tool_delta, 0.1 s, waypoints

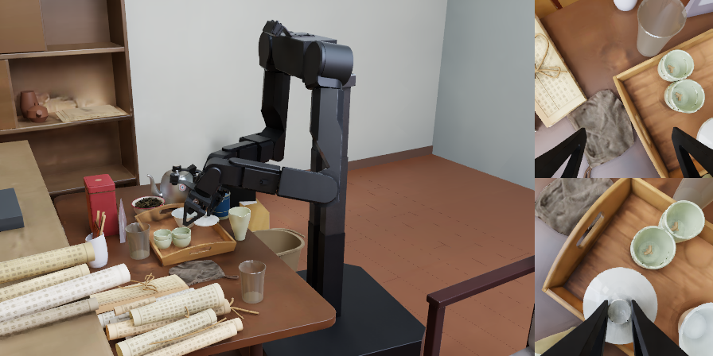R -202 730 1676, -24 86 -44, -87 1 49, 22. L -236 678 1523, -50 87 0, 0 0 100, 83. Base. Camera 838, 0 34 94, 100 0 0

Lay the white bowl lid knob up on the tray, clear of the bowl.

R497501504501500501483 L500500500501500499501 B499500500
